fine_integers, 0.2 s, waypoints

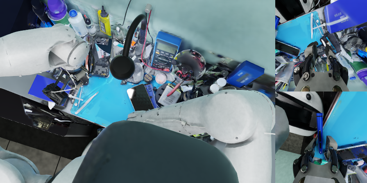R 178 57 21, -8 19 -98, 92 39 0, 32. L 303 281 134, -19 8 -98, 35 94 1, 22. Camera 174 16 1004, 17 5 -98, 29 -96 0
17768,5712,2081,-16391,-24620,-1705,3244,30339,28094,13378,-5176,-28889,-650,2219

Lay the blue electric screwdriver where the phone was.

17693,5682,1895,-16349,-24656,-1677,268,30364,28161,13359,-5212,-28901,-705,2184
